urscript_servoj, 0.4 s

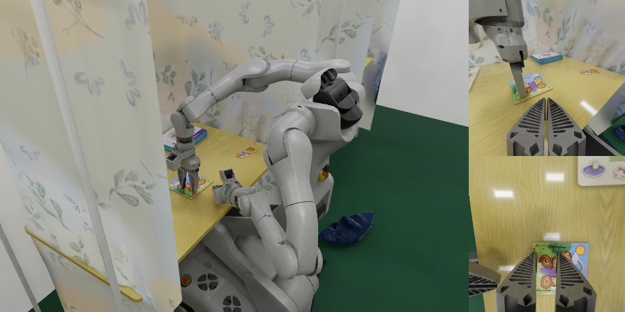R joints 5 8 -112 -63 53 -62 44, 480 92 23, 0 1 -100, 100 -2 0, 52. L joints 131 35 12 -147 -16 31 5, 367 51 50, 75 -44 -50, -51 -86 0, 4. Camera -419 1022 1061, 48 -67 -56, -81 -58 0
servoj([0.0931, 0.1414, -1.9522, -1.1010, 0.9195, -1.0835, 0.7634]) # right
rq_move(145) # right
servoj([2.2941, 0.6024, 0.2011, -2.5577, -0.2742, 0.5481, 0.0860]) # left
rq_move(246) # left

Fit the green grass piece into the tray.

servoj([0.0931, 0.1379, -1.9507, -1.1118, 0.9228, -1.0877, 0.7451]) # right
rq_move(115) # right
